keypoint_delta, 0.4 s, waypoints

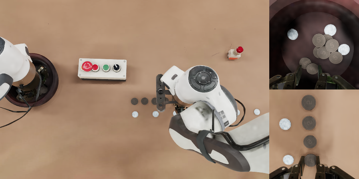R 178 876 122, 1 100 0, -2 0 100, 28. L -336 851 158, -3 100 -8, 49 8 87, 38. Camera 892, 2 98 18, 100 -2 0

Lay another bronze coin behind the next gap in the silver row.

R500500500500500527501500472 L504510502497500505494499497
